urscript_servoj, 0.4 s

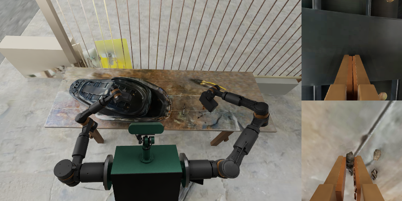R joints 38 48 143 84 102 -61 -82, 503 -478 39, 0 0 -100, -88 -47 0, 6. L joints -19 90 -32 -78 -55 105 -47, 562 167 111, 33 -11 -94, -30 -95 0, 0. Camera -139 6 1196, 53 -4 -85, -3 -100 2
servoj([0.6716, 0.8374, 2.5021, 1.4594, 1.7820, -1.0646, -1.4348]) # right
rq_move(232) # right
servoj([-0.3233, 1.5684, -0.5588, -1.3600, -0.9558, 1.8306, -0.8134]) # left
rq_move(255) # left

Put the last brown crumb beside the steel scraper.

servoj([0.6452, 0.8386, 2.4912, 1.4597, 1.7672, -1.0332, -1.4281]) # right
rq_move(255) # right
